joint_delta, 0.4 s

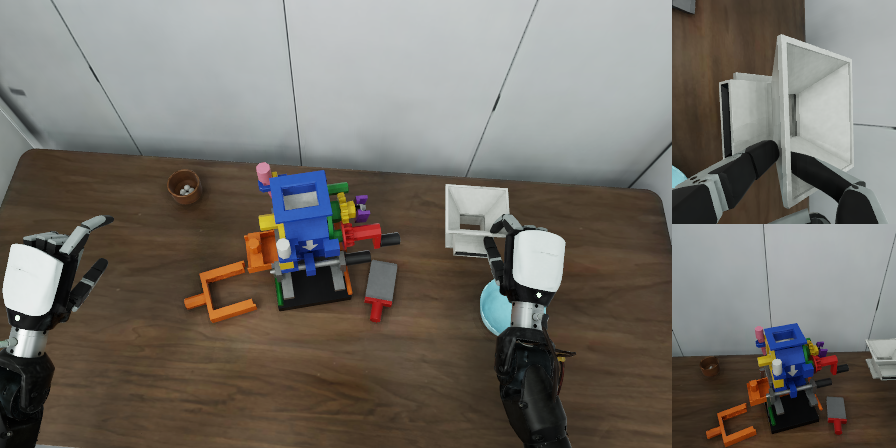R joints -16 -35 14 -10 -44 25 -4, 525 -292 146, 66 23 -71, 74 -3 67, 4, tips 2 143 176, -5 163 172, -16 123 108, -30 128 112, -51 130 118. L joints 4 41 12 -26 34 -3 4, 406 320 247, 66 -46 -59, 54 -27 80, 70, tips 53 116 170, 49 206 163, 39 129 100, 54 131 101, 76 130 103. Camera 102 -56 1005, 44 4 -90, 8 -100 0

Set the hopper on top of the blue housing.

R409576447398358511729496t500500500m500500500 L500500500500500500500504t500501500i500499500
